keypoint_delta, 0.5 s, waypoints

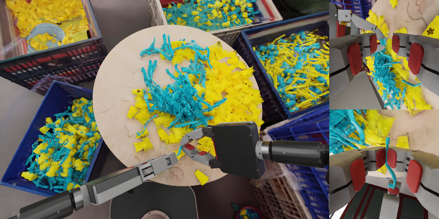R 126 607 40, -57 82 10, 21 27 -94, 12. L 66 561 -11, 81 51 30, -50 86 -11, 38. Camera 668, 8 96 28, 100 -9 0

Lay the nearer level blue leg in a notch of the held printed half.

R500500500501501496499499504 L516497503494506493490517507
